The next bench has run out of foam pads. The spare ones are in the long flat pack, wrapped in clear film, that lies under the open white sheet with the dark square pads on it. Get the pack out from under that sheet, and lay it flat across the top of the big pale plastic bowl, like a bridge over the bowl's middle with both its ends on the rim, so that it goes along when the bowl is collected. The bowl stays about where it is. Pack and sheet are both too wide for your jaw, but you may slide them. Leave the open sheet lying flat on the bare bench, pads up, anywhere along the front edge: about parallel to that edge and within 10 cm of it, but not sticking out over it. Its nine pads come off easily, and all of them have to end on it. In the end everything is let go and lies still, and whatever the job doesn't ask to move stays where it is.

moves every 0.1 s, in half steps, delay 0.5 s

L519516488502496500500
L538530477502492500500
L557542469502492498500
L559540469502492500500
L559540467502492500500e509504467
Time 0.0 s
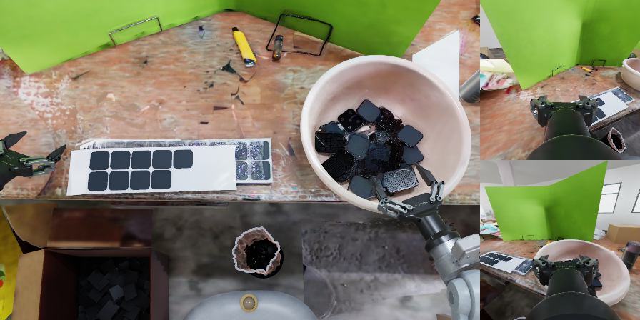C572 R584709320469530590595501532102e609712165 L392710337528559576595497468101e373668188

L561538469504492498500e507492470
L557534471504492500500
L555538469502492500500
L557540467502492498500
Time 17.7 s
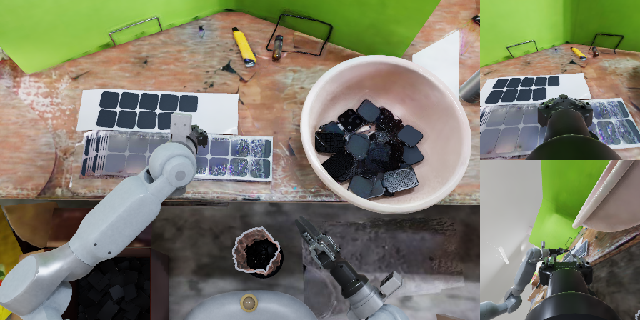C572 R533734295437497578535588532046e592710151 L474754362506579561599501489000e405704254

R466554501480494518500 L568496506486502503500
R480536502489496511500e516512521 L542496504494502501500
R480530500491498509500e522508522 L532494505496500500500
R478534498489496509500 L536500503492500499500e523456536
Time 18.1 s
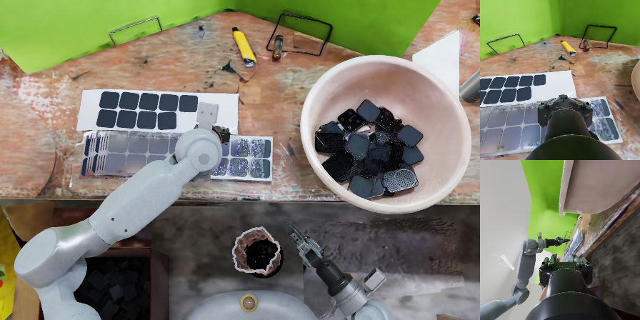C572 R526745295434499575522595521046e592714155 L488755362506586551599501487000e413699266

R476536498489496511500 L548492504492502499500e528444543
R488522501494498505500 L519492508
R490516501494498505500e513504515 L518500504498500502500
R488516501494498505500e519504518 L522498502496500500500e516464521
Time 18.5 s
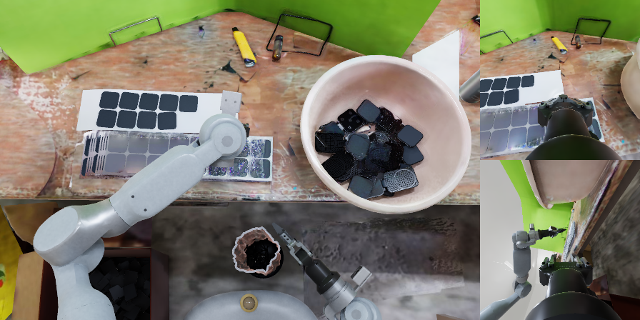C572 R521752295432499573511599512046e592718159 L497756362505590544599501486000e421694275

R488520499496498504500 L528492502e516452525
R490516499495498506500 L515492507498500502500
R492514501495498506500 L518498500
R492512501496498504500 L520496502498502500500e513464515
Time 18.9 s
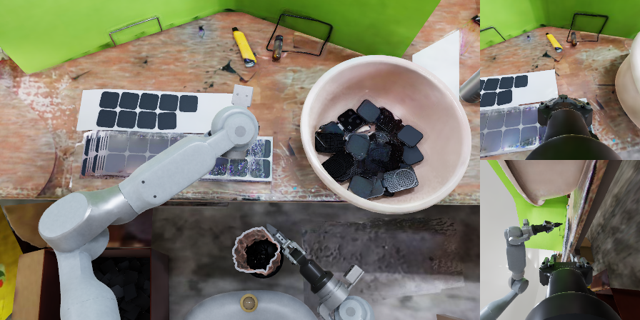C572 R518757295431499572505600506046e593720162 L503756362505592540599501485000e425687280

R492512499496498504500e511504513 L518494502e511452517
R492510499e513502513 L514492505500500500500
R496508500 L510498501
L506496503e504488504
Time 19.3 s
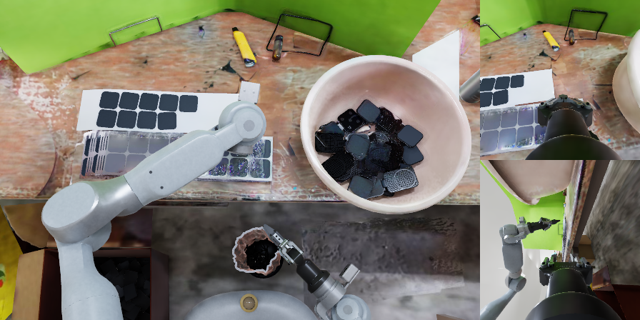C572 R516760295430499571502600503046e595721164 L507756362505593537599501484000e428681283

L504494502e502488504
L504492502
L506494501
L506494501
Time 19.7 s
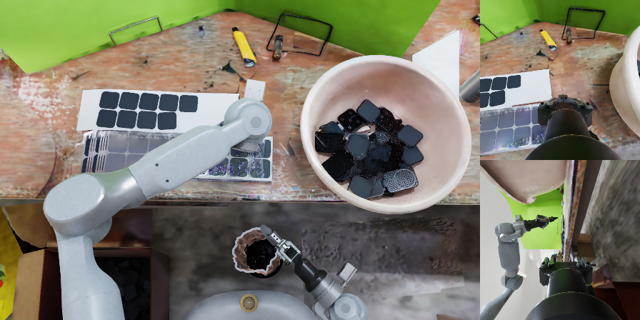C572 R514762295429500571500600501046e596721166 L509756362506593535599500484000e430676285

L506494501
L506494501
L504496500
L502496502
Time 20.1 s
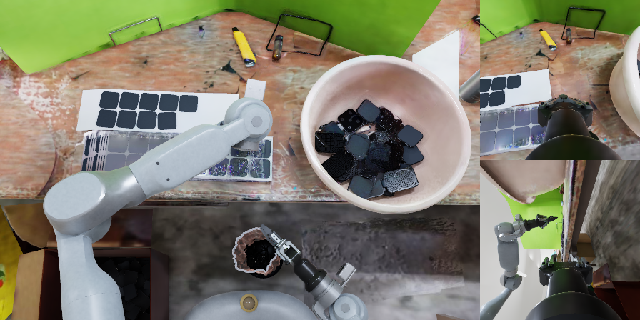C572 R514762295429500571500600501046e596721166 L509756362506593535599500484000e430675286

L502498502
hold
L502514500
L502532500
L500546496
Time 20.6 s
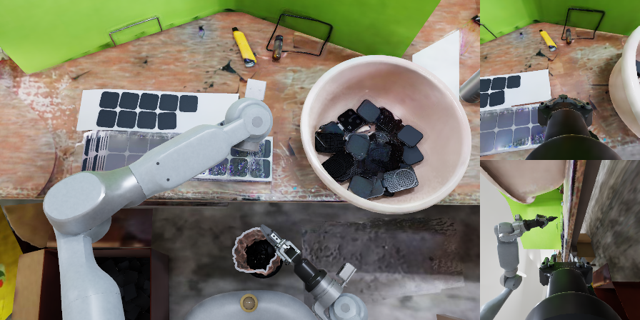C572 R514762295429500571500600501046e596722166 L509755362506593535599500484000e430675286

L498548498e510490505
L500526474e496480504
L498506452
L506500434
L508504428
L506508426
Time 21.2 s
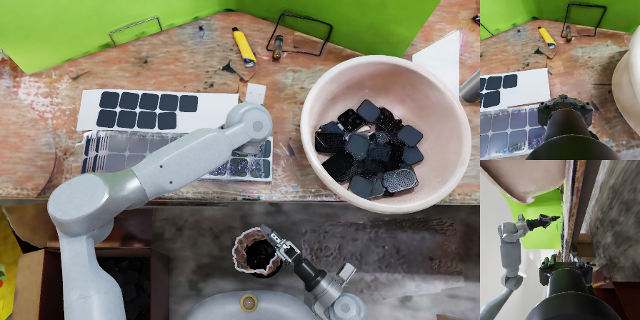C572 R514762295429500571500600501046e596722166 L510763362507593535599499483000e430676285

L506508426
L504506426e481492492
L502506426e480490494
L498504428
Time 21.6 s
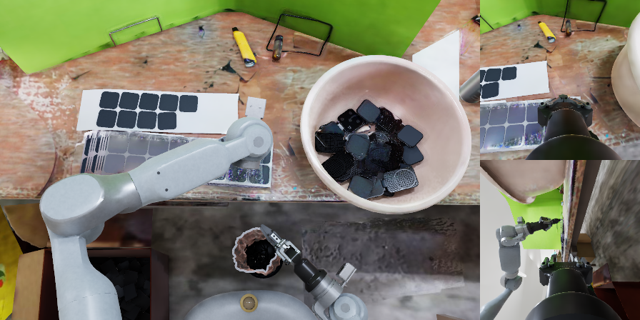C572 R514762295429500571500600501046e596722166 L510762353506593537599500485000e427675285

L498504432
L500504454
L503462486
L503416512
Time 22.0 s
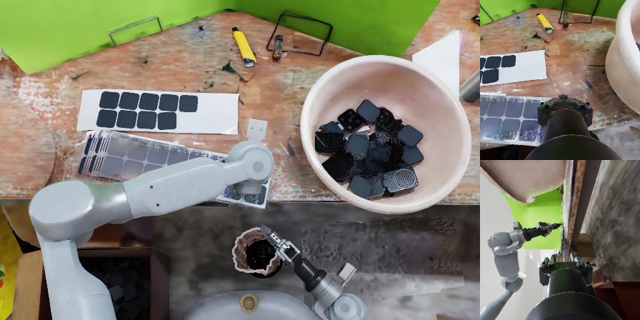C572 R514762295429500571500600501046e596722166 L510763339506593536599500484000e422675283

L506428521e501454508
L503474508e502478504
L499506494
L502502496
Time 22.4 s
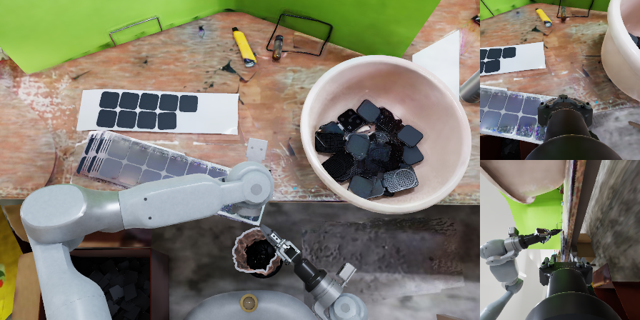C572 R514762295429500571500600501046e596722166 L510761330505594535599500484000e420673282

L502502496
hold
hold
hold
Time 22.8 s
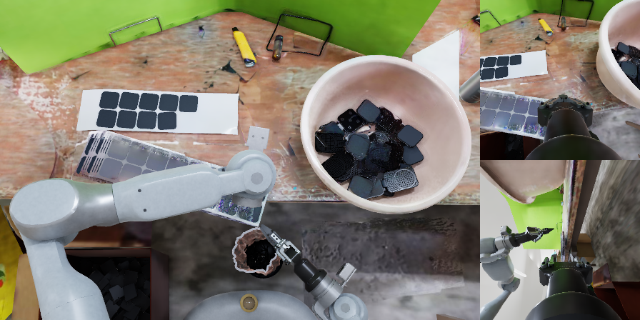C572 R514762295429500571500600501046e596722166 L510752333506593536599500484000e420668283

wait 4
R483500515 L478496520502498500540
R467498529 L456494540502498500540
R457494536 L441490555504496500540
R459496537 L441488557506496501540
R470498527 L443488555504496500540e473474488
R480500518e504510522 L443488555504496500540e475472488
R485502513e510506521 L441486555506494501535
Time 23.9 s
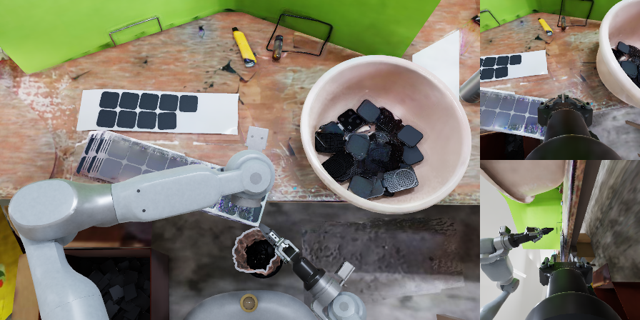C572 R512762297429500571500600501046e594723168 L507752336506593536599500484026e418667282

R485502511 L441490553504494500522
R487500513 L443488553504496498511
R487500513 L441488557506496499500
R491500507498500502460 L441488555506496501500
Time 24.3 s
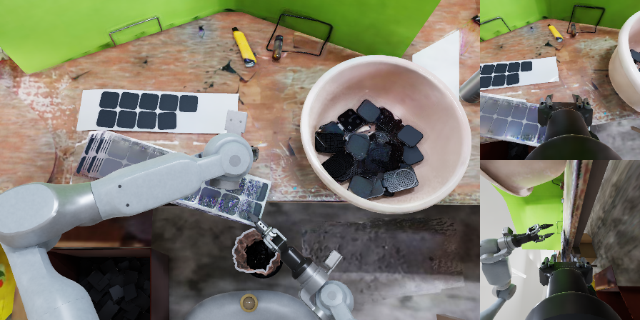C572 R506761303430499571500600501046e591728172 L497750346505592539599500486079e412664279

R496500504498500502460 L443486555504496500500e489476493
R498500500500500500464e511498507 L441486555504496500500e490472495
R498502500500500500483e513498509 L437486557504494500500
R498502500500500500483 L439490553504494500500
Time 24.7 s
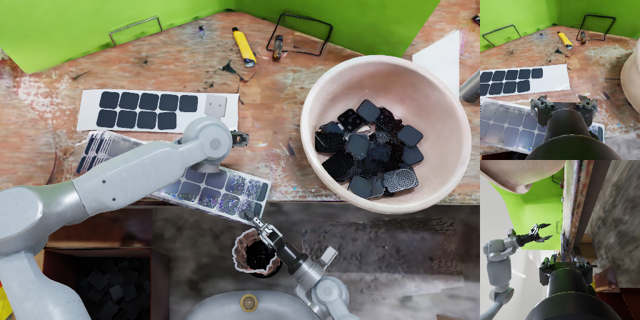C572 R503762305429500571500600501046e591729175 L486749356505591542599500488101e408662277

R498502500500500500483 L439488555506496501500
L439488555506496501500
L437488553504494500500e500472500
L439486553504494500500e504466502
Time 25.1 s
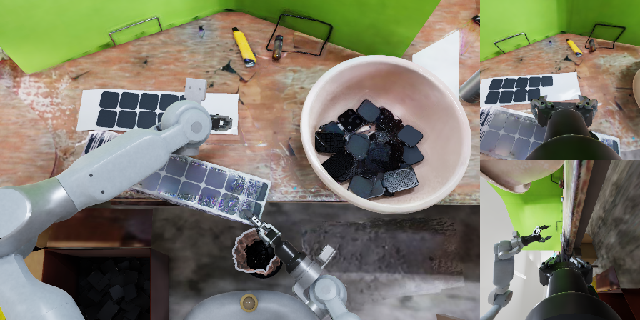C572 R503762306429499571500600500018e592729176 L475747366504590544600500490101e406659275

L437484555506496501500
L439488553
Re510498505 L437488553504496500500
Re512498505 L437488555504494500500e513478509
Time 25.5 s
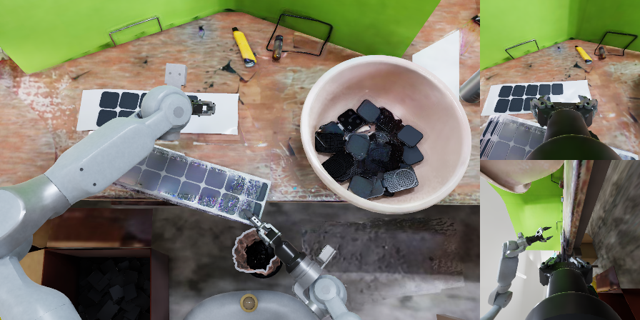C572 R503762306429499571499600500018e592729177 L464745376503589546600500492101e405657274

L441488553504494500500e517474512
L441486551506494501500
L448488544504496500500
L457492532
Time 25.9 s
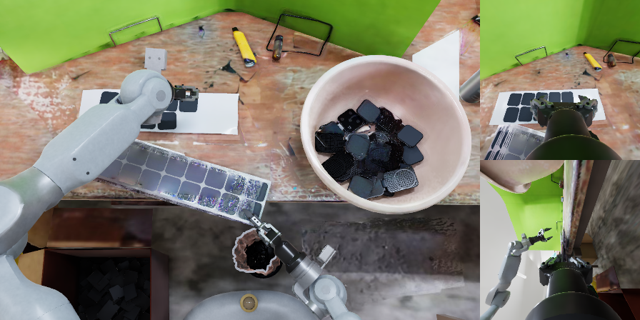C572 R502762306430499571499600500018e593729177 L453743386503587549600500494101e406654275

L476496520e515476509
L479496516502498500500e515472507
L478492518
L474492518
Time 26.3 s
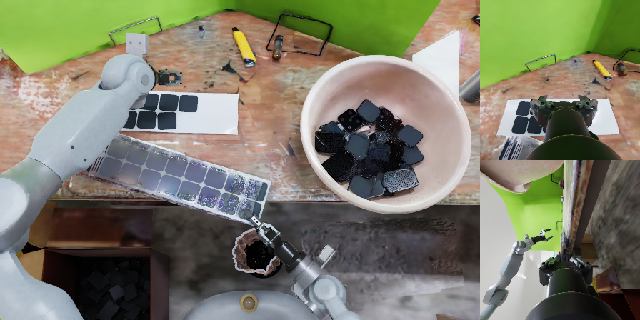C572 R502762306429499571499600500018e594729177 L443741396502586551600500497101e409651277

L481494514502498500500
L485496513e513480507
L487498511e517478508
L483490515
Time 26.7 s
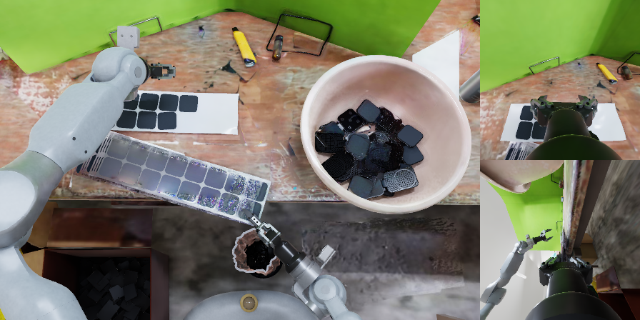C572 R502762306429499571499600500018e594729177 L440741399502586552600500497101e411649278

L483492515502498500500
L489494509
L494498503e510486503
Le508484503
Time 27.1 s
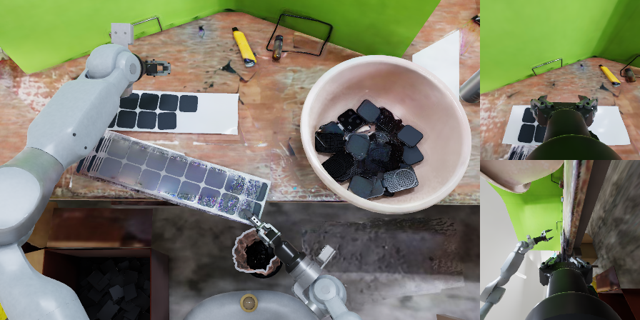C572 R502762306429499571499600500018e594729177 L437741401501585552600500498101e412647279

L496494504
L496494504
L498494502
L498494502
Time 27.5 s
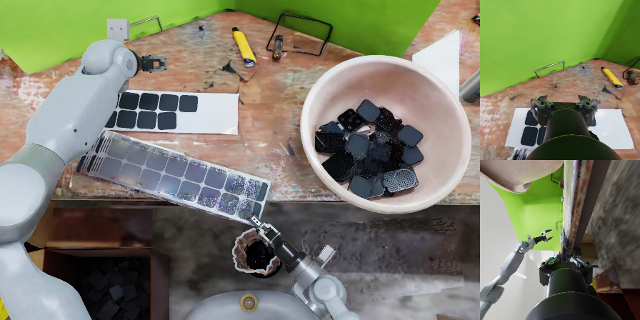C572 R502762306429499571499600500018e594729177 L436741402501585552600499499101e414646280

L498496502
hold
hold
R499494486
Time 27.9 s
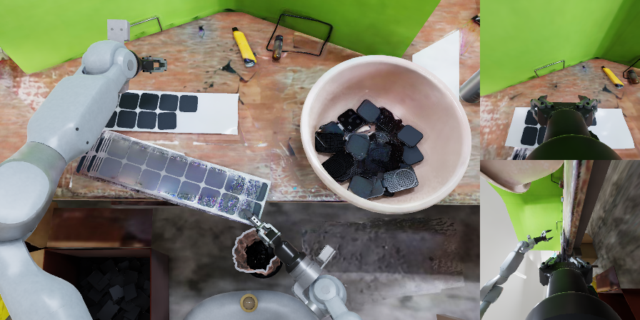C572 R502762306429499571499600500018e594729177 L435741402501585553600500498101e415645280

R500490472
R501456468
R500422472
R498386474
R498364474504502504490
R498354474506500505490
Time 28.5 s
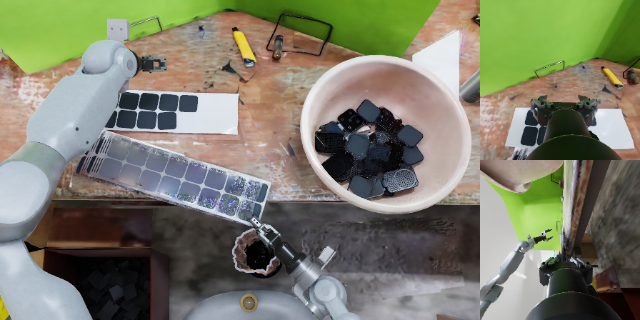C572 R502761303429500571500600500018e595727175 L435740402501585553600500498101e415645280

R500356472506500505490
R514360475506502505490e508458455
R526364476506502505490e512454455
R521410488
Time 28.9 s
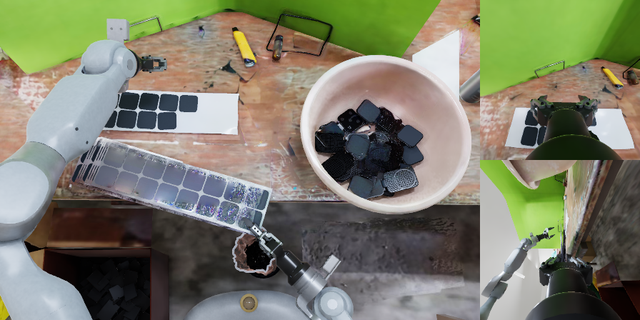C572 R502746297429503571502600498018e599721168 L435740402501585553600500498101e415645280

R506456497
R500486500
R502488502
R502488502
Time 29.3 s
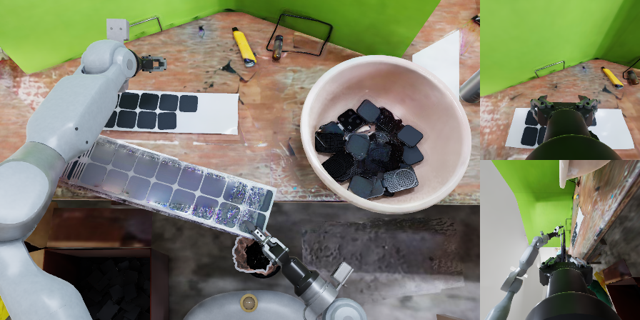C572 R505723291429502571501600498018e602714161 L435740403501585553600500499101e415645280

R502486502
R500486502
R500486502
R500486502
R500486502
R500486502
R500488502
R500490502
R500494500
R500494500
R502496500
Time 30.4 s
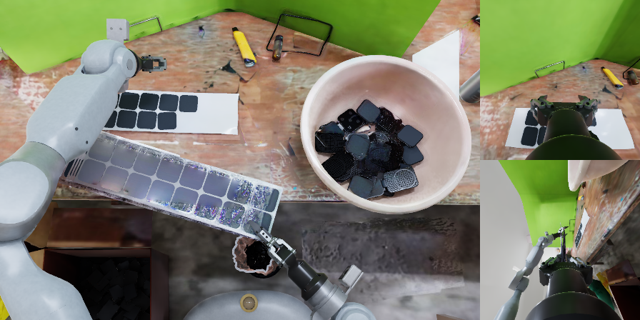C572 R506719291429501571501600500018e603711158 L435740403501585553600500499101e415645280

hold
hold
hold
hold
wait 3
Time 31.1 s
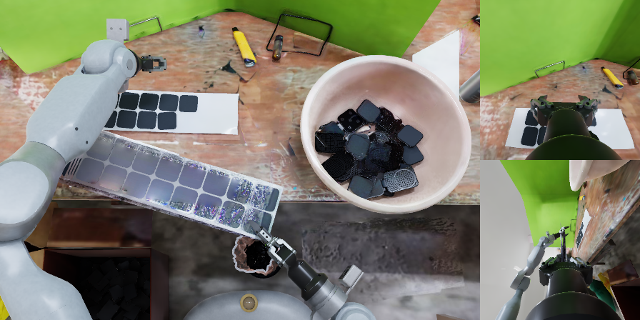C572 R506717291429500571500600500018e603710158 L435740403501585553600500499101e415645280

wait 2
R526486498
R552472496500504500490
R538478497
R540492499 Le512482503
R560498501498502500490 Le516478505
R574504504
R574508504500504496490
R574510506
R574512504498504498490 L504500500
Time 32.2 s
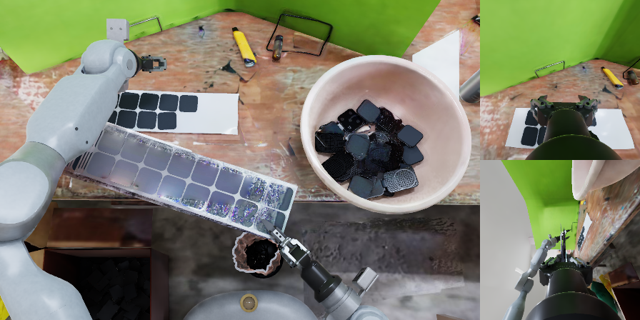C572 R514713291431499572499600500018e607704155 L435740402501585553600499499101e415644280

R576510505 Le516482505
R576510505498504498490 Le518480506
R578510507e536450505
R576510505498504498490e543446510
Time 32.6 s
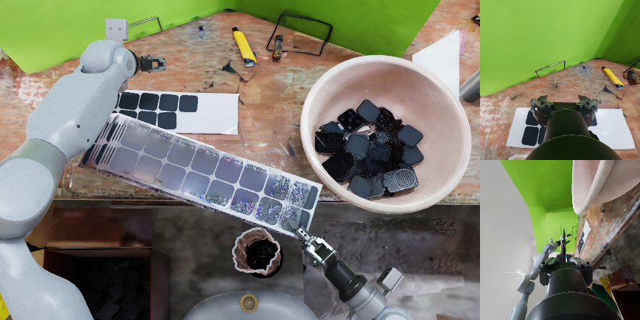C572 R531712292433499574499600501018e612695153 L435740402501585553600500499101e418641281

R576512505498508498490
R578512507498514498490
R578508507498520498490 Le514486503
R578506505498522498490e496466482 Le516484503
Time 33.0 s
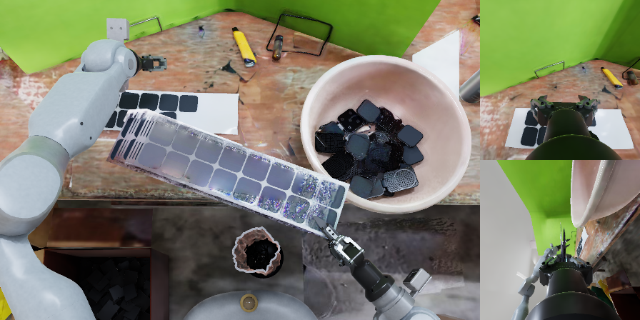C572 R546712293434499575499600501018e615688151 L435740403501585553600500499101e419639281

R580506505500522500490e499466486
R576508505498518500490
R578508507498520500490
R580506507500520498490
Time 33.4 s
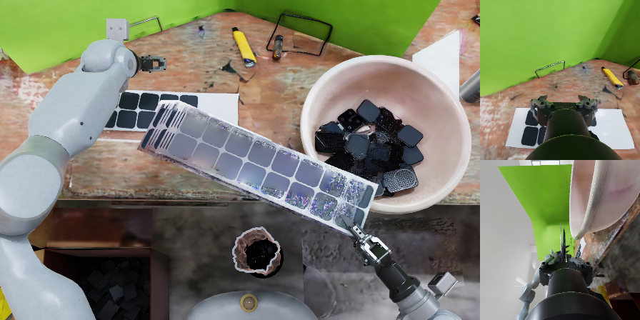C572 R558713294441500581500600500018e617681150 L435740402501585553600499499101e419639282

R580506505500520498490 Le512490503
R580506505498520498490 Le514488503
R580506505498520500490
R580506505500520498490
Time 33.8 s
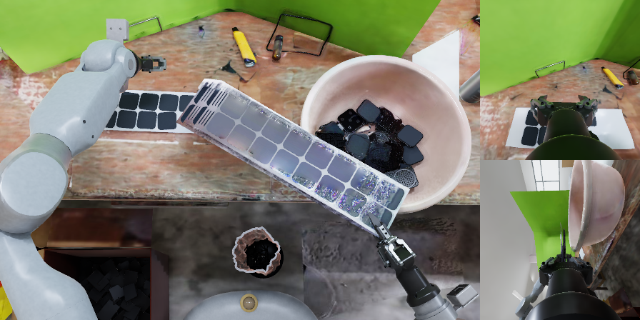C572 R574713295453499588499600500018e614677146 L435740402501585553600500499101e421637282

R580506505500520498490
R580504505500520500490
R580504507498520500490 L500524500
R576504507498518498490 L500546500
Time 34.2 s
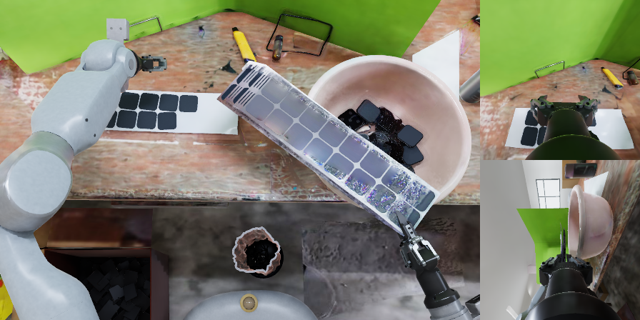C572 R589713296465499594499600500018e611677143 L435740402501585553600500499101e423636282

R548502504500512498490 L498544496
R538506503500510498490 L496538498
R538508503500510500490 L496534504
R540508501500512500490 L498546498
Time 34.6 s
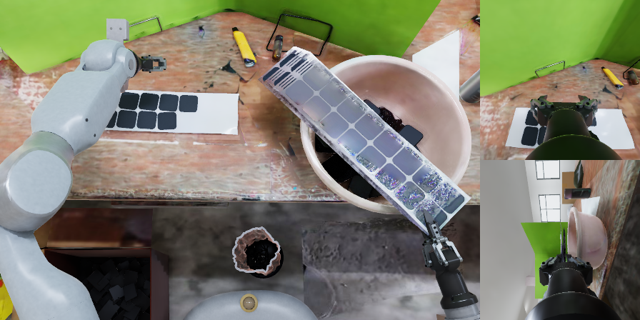C572 R604714297479500598499600500018e609677142 L435740403501585553600500499101e423637283

R524504500500508500490 L498526500
R512510501 L498518502
R508516501 L498518502
R508520501 L498524498
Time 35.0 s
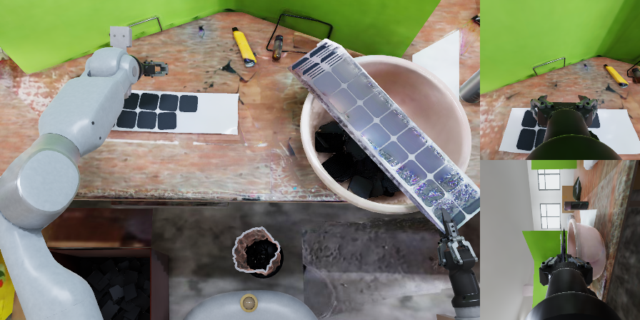C572 R612715298486500599500600500018e608679141 L435749403501585553600500499101e424641284

R506516503 L498520498
R506514503 L498518500
R506514503 L498520498
R506516501 L498518500
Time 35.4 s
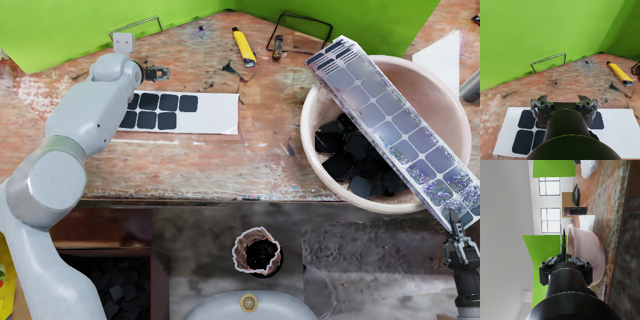C572 R616716297490499599500600501018e607680141 L435754403501585553600500499101e425645285

R504510500 L496514500
R502506502 L498508500
L498504498
hold
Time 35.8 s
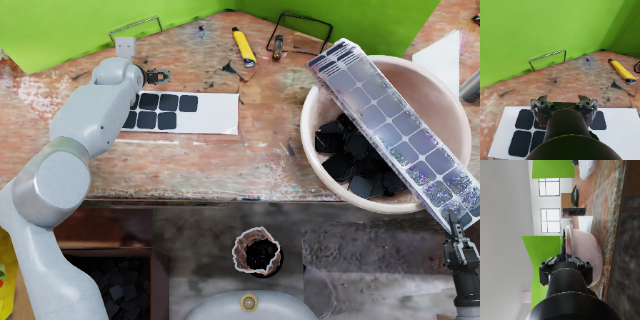C572 R617719298490499600500600501018e607681142 L435757403501585553600500499101e425647285

hold
hold
hold
hold
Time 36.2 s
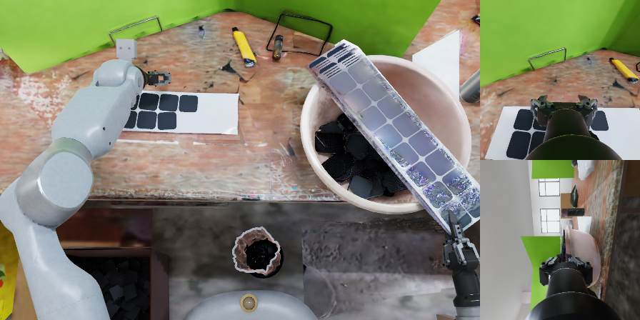C572 R617720298490499599500600500018e608682142 L435759403501585553600500498101e425649286

hold
R498508500 L498520500
R496516500 L498536498
R496518500 L501540490
R498516500 L501530486
R500510500 L502516474
R500504500 L499512460
L503500446496500500500
L504500434490502501500
R502502498498500500528 L506504426488502499500
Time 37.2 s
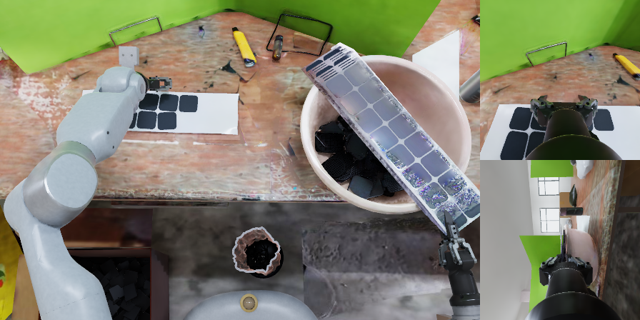C572 R616723298489499599500600501018e608683143 L435765402501585553600500499101e425651286

R502502498498500500528 L504504426488500499500e458476474
R502502500500500498525 L503504424486500499500e458480472
R500504500500500500509 L510502427486502499500
R500506498 L510498431488502499500
